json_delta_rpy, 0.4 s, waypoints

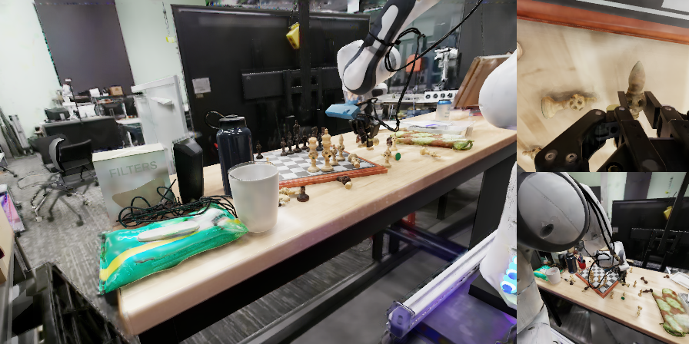R 493 -218 50, -4 -27 -96, 98 -21 2, 24. Camera -70 582 273, 82 -48 -31, -53 -84 -9

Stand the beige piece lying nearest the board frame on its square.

{"arm": {"position": {"x": -4.7, "y": 7.2, "z": 12.5}, "rotation": {"roll": 1.4, "pitch": 1.1, "yaw": 0.5}, "grip": 0.00}}
